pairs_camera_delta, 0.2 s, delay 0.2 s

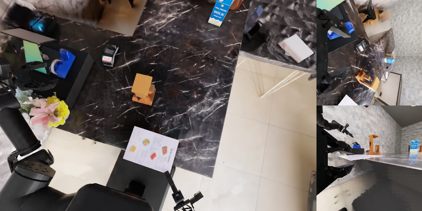R 51 399 968, -45 -82 35, 6 36 93, 40. L -502 -164 802, 62 -39 68, 64 75 -16, 103. Camera 1038, 0 -23 -97

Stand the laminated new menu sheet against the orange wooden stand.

R: position x=-12 y=-24 z=+7 rotation rx=+0.5 ry=+0.1 rz=+0.4 grip=-12
